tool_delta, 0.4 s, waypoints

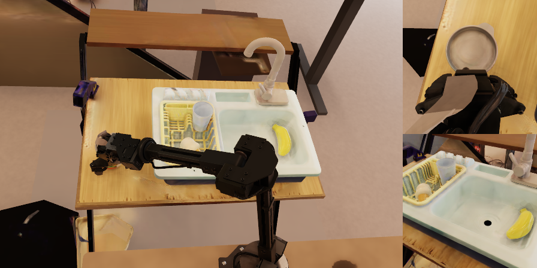R -100 741 439, -11 95 29, 93 0 37, 52. Camera 752, 11 80 59, 99 -14 0

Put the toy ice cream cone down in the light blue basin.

R506515450500497495500
